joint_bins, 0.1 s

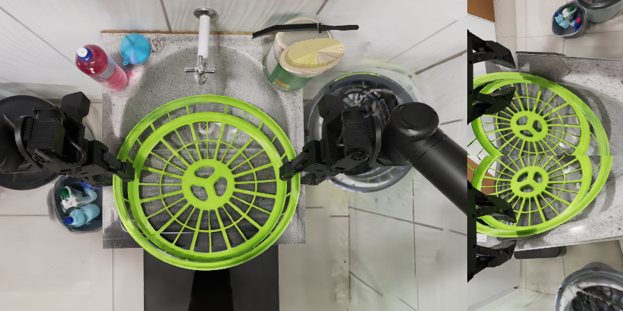R joints -58 -55 87 -85 -162 55 -60, 259 -208 24, -39 27 -88, -18 -96 -21, 41. L joints -44 55 -68 -85 163 58 72, 261 211 24, -39 -27 -88, 18 -96 21, 43. Camera 308 -10 853, 2 -6 -100, -1 -100 6

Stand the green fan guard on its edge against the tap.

128 129 128 129 128 129 129 0 128 128 128 129 128 128 128 0
